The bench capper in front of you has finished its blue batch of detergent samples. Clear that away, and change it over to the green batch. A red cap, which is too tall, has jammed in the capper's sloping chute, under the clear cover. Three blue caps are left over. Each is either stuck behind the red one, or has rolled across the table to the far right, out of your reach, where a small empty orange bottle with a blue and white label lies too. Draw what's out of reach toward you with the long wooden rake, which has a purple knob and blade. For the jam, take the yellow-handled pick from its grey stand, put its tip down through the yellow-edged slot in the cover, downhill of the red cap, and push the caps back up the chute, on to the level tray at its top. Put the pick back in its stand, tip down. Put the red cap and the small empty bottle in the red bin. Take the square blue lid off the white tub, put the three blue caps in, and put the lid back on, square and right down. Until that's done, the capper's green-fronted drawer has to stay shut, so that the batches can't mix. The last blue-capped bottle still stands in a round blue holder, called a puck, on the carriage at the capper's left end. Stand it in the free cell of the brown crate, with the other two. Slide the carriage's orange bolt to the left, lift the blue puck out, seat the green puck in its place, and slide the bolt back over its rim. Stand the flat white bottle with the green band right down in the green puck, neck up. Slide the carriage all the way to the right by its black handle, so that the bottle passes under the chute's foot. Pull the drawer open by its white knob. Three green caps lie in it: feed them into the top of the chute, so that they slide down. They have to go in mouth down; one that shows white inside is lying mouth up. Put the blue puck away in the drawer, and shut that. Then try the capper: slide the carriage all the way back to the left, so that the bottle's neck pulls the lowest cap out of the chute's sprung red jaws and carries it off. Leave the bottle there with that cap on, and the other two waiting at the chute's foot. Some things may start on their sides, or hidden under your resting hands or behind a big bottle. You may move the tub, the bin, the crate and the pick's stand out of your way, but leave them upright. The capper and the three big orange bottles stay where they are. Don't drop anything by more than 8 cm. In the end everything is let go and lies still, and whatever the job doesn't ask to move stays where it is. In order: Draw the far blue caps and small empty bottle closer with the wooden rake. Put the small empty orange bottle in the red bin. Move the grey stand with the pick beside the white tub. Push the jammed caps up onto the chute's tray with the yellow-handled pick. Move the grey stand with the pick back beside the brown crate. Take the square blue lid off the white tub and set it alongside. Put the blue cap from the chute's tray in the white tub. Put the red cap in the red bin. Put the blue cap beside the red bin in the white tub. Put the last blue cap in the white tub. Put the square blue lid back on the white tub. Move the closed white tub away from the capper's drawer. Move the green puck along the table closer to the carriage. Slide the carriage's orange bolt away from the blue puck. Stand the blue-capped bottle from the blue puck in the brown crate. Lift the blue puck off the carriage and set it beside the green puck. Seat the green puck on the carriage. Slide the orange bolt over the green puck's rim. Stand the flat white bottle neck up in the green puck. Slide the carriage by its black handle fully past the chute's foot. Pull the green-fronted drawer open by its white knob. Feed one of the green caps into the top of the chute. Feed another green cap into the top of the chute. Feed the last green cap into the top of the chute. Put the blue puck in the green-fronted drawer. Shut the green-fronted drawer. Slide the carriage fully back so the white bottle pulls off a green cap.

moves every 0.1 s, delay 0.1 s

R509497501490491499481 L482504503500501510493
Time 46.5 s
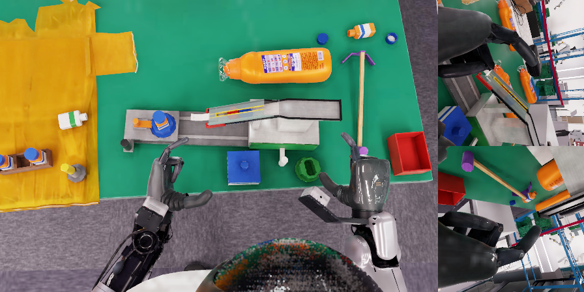C576 R562704296464549579527424559102e586690190 L487687287590476536540518410100e431694201

R518494501479481498481 L465507505500502520493
R529488503475475496472 L449511507501503528488
R531487504472471496479 L445511507501504531490
R527486505479477495484 L442511509501504532487
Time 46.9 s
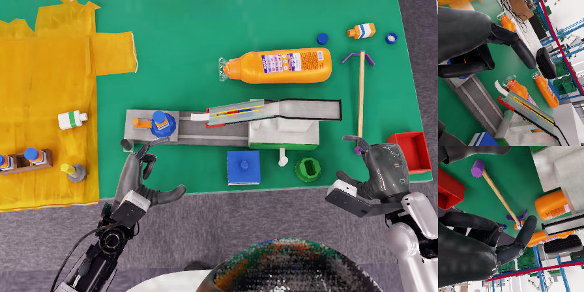C576 R569703296446571544504450586065e604686196 L472690289594505532530528409087e414692201

R522489506486485496491 L443511508500504532491
R510495503493493498500 L442511508500503532488
R505497503 L443511508501504532491
L443511508501504532487
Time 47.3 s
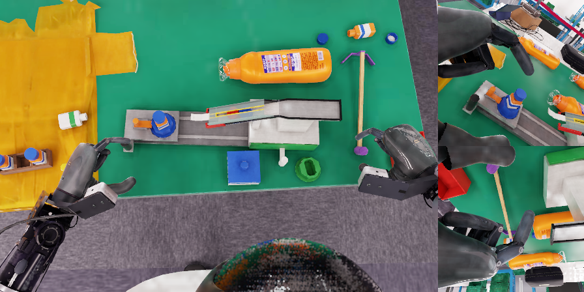C576 R576700298443580520485466593052e619680207 L448695292584548527510536407068e389682203

L443510509501504532491
L456508507500503525493
L468506505500501517500
L484503502500501508500
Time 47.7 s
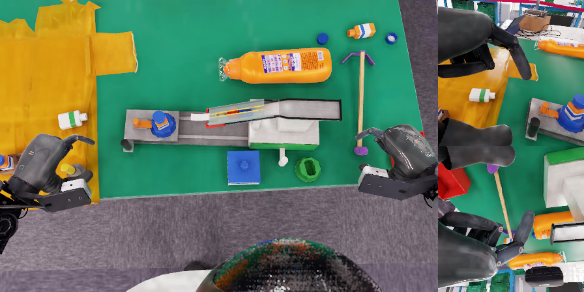C576 R576700298443580520485466593052e619680207 L428699294560577523491535407053e374670206

L495501501
hold
hold
hold
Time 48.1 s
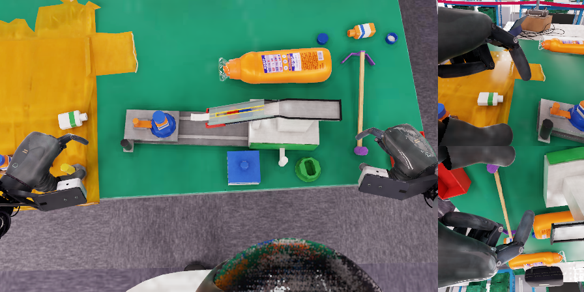C576 R576700298443580520485466593052e618680207 L426700295557579523489535407052e372668207

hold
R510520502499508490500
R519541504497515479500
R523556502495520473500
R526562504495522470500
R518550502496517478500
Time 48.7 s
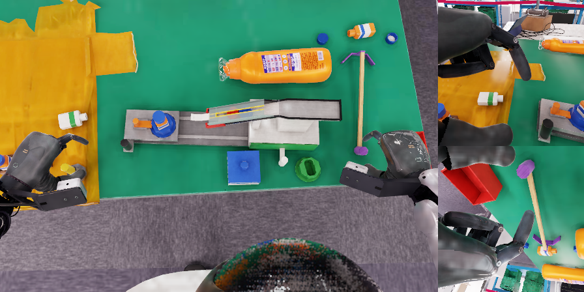C576 R586718300480594527498472596052e615682205 L426700295557579522489534407052e372668207

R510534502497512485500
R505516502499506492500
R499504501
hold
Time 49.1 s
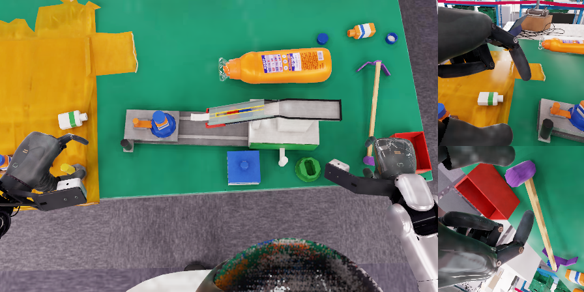C576 R590730301502597526507474596052e610686206 L426700295557579522489534407052e372668207

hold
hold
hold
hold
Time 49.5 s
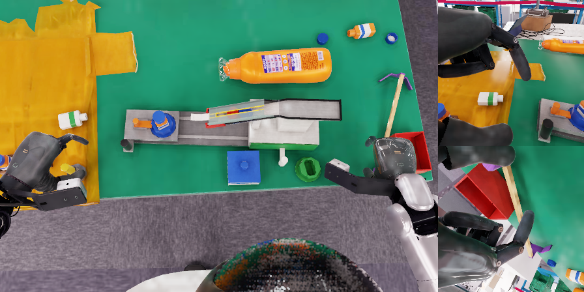C576 R590730301502596526507474596052e610686206 L426700295557579522489534407052e372668207

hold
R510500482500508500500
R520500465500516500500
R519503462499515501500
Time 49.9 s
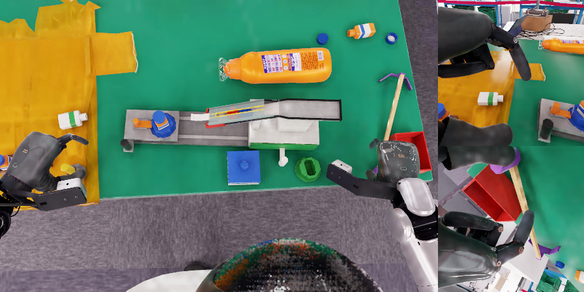C576 R593729297505596527514473595052e609686202 L426700295557579522489534407052e372668207

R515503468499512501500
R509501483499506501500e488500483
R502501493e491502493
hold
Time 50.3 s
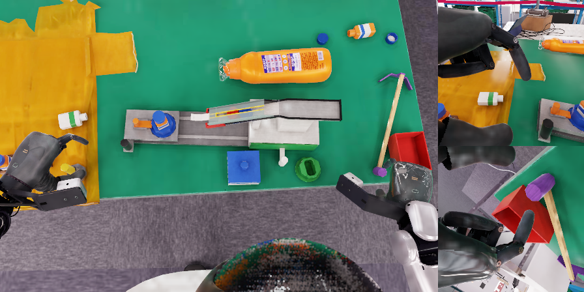C576 R599730288507597525527474593052e606684192 L426700295557579522489534407052e372668207

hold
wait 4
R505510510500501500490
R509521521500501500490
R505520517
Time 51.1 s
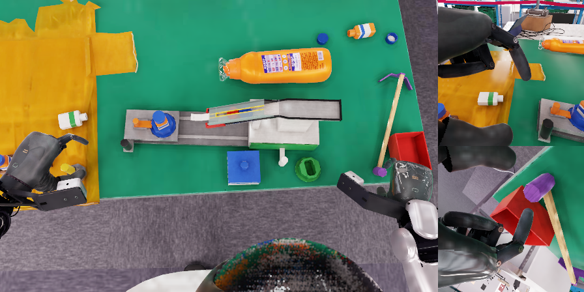C576 R600733290507597525528474593044e605685193 L426700295557579522489534407052e372668207

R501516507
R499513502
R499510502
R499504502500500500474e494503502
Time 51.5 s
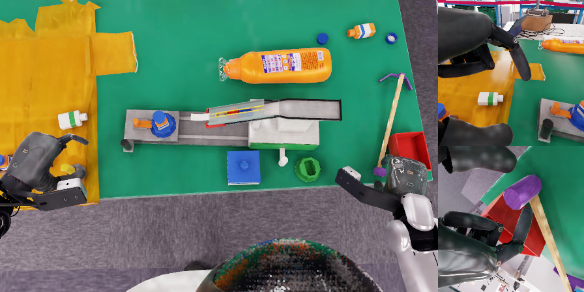C576 R601739293508597525528474592041e603687197 L426700295557579522489534407052e372668207

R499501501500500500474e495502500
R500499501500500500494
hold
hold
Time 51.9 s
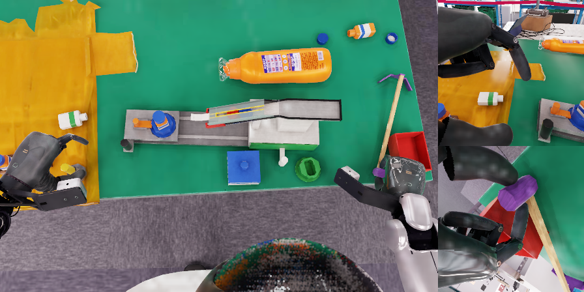C576 R601740293508597525528474592020e602688198 L426700295557579522489534407052e372668207

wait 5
R500489500
R500479501
R507473519498499501500
R512473536494498502500
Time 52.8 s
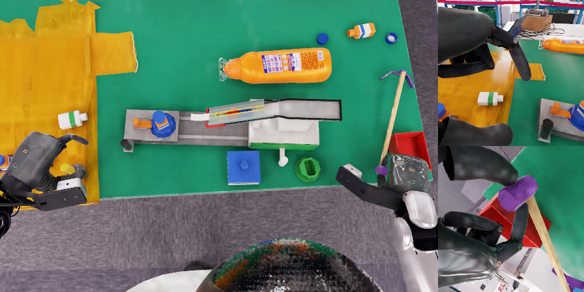C576 R601735294507597523527476593020e604687200 L426700295557579522489534407052e372668207

R519468556494497502500
R521470563493496502500
R521470566493496502500
R520470566492496502500
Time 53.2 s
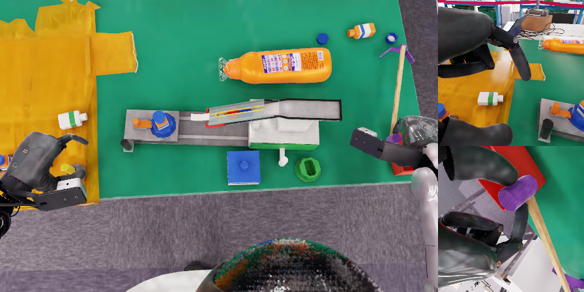C576 R607725315503599510523490597020e609686222 L426700295557579522489534407052e372668207

R514487545495498501500
R508502526
R502515508
R499514503
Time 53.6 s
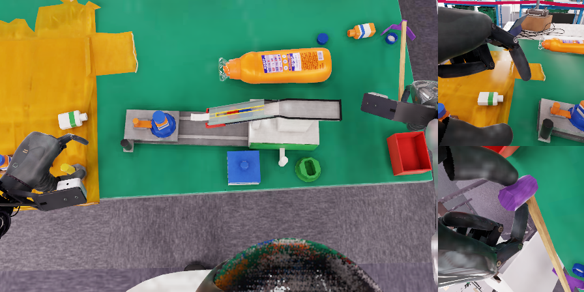C576 R611723330502600504520496598020e611679241 L426700295557579522489534407052e372668207

R498508500
R498502500
hold
hold
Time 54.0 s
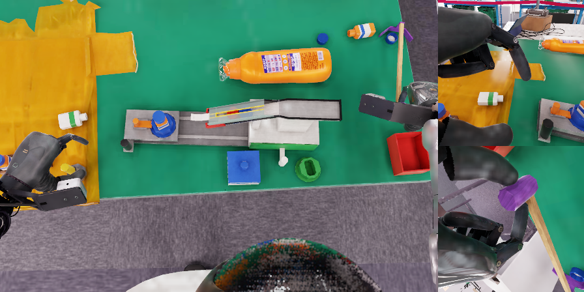C576 R611725331502600504520496598020e610680241 L426700295557579522489534407052e372668207

R495500490
R491500479
R489503469
R489503465
R488503463
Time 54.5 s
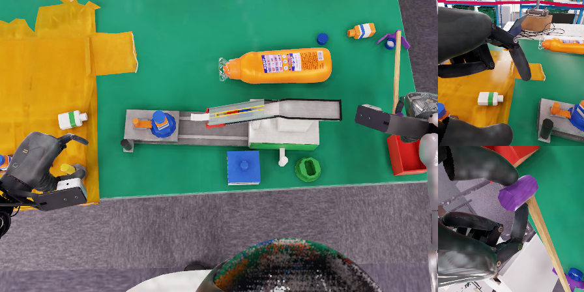C576 R608725322502600504520495598020e610683233 L426700295557579522489534407052e372668207

R487503463
R487503464
R487502464
R487502464
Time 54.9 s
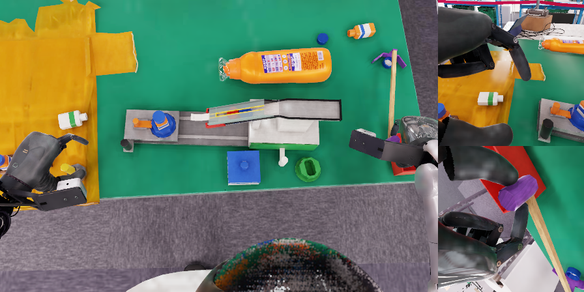C576 R603725308502600504520495598020e610686219 L426700295557579522489534407052e372668207

R487503463
R487503463
R487502463
R487502464
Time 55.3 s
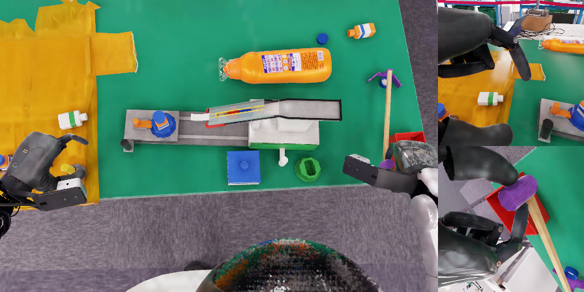C576 R599725293502600504520495598020e608686205 L426700295557579522489534407052e372668207

R487502464e485498465
R487501464e483497465
R486501463
R487502463
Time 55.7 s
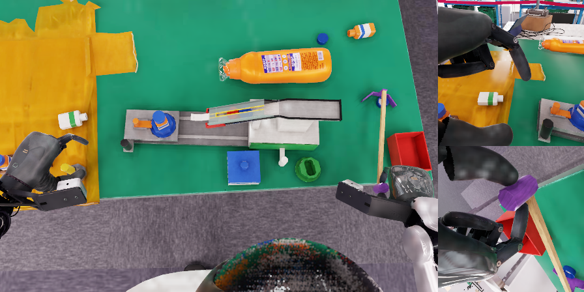C576 R594725279502600504520495598020e604685191 L426700295557579522489534407052e372668207

R488502463
R491502471
R493502478e488493481
R496501489e490498490
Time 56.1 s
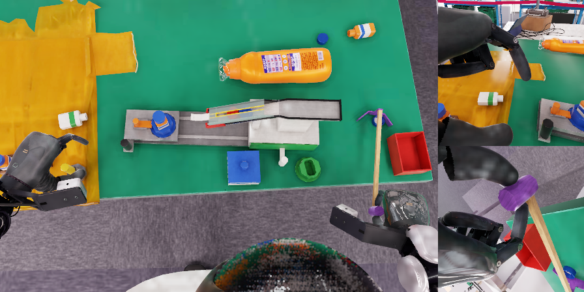C576 R590725267502600504520496598020e602680179 L426700295557579522489534407052e372668207

R499500496
hold
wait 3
R501494502
R501488506
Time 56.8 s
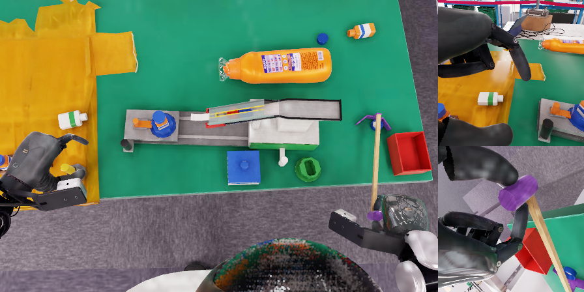C576 R589725265502600503520496598020e600680177 L426700295557579522489534407052e372668207

R504481519500498500500
R507477529500497500500
R513482547502495500500
R515490560502494500500
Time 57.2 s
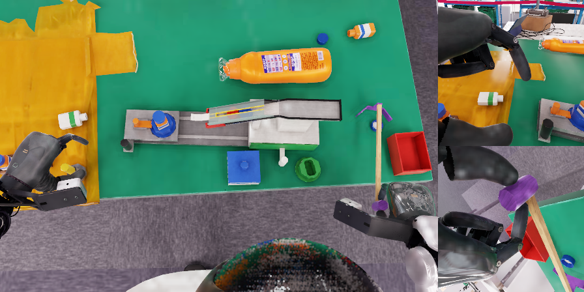C576 R591719273501600501517499599020e602683187 L426700295557579522489534407052e372668207

R517493565502494499500e521509566
R515493565502493499500
R516493564501493499500
R517492564501493499500
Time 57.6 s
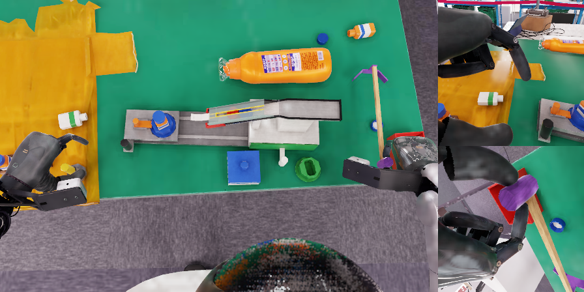C576 R596717298500600502507498600020e609686212 L426700295557579522489534407052e372668207

R518492564502494499500
R518492563501494499500
R517492563501493499500
R517491564501494499500
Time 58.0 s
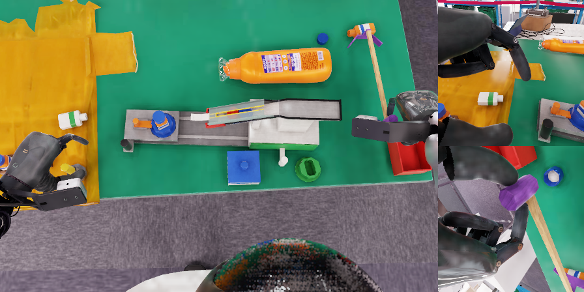C576 R601716323500600502497498600020e614679236 L426700295557579522489534407052e372668207

R513499547501496499500
R508507531501497500500
R503519514
R501523505
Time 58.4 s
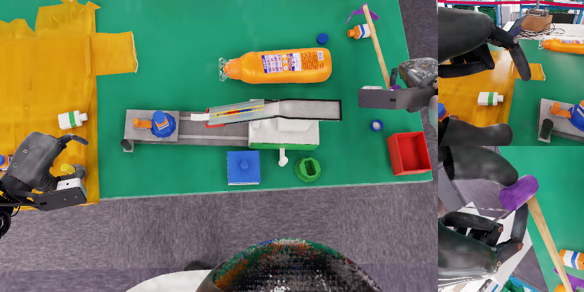C576 R605718340500600504491496599020e612671253 L426700295557579522489534407052e372668207

R499520500
R499514500
R500506501
hold
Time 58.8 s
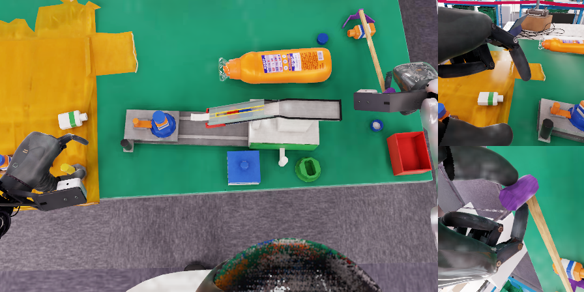C576 R605725340500600503491497599020e609671255 L426700295557579522489534407052e372668207

hold
hold
R499501488500501499500
R499501476500502499500
R501502465500503500500
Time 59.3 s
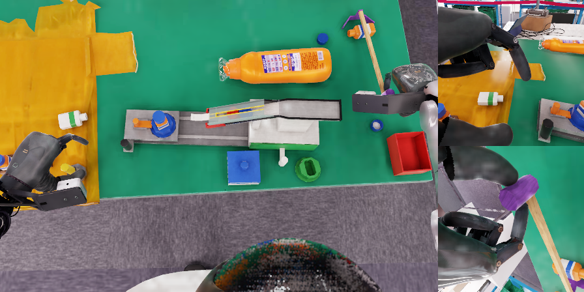C576 R604725338500600504491496600020e610673251 L426700295557579522489534407052e372668207

R501502460500503500500
R501502458499503500500
R500502458499503500500
R500502459500503500500
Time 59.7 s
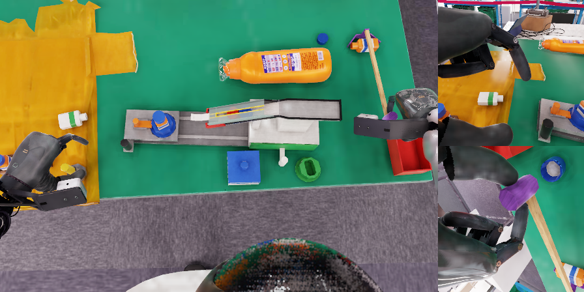C576 R605725323501600504496496600020e615678235 L426700295557579522489534407052e372668207

R500503459499503500500
R501502458499503500500
R500501459500503500500
R500502459499503500500
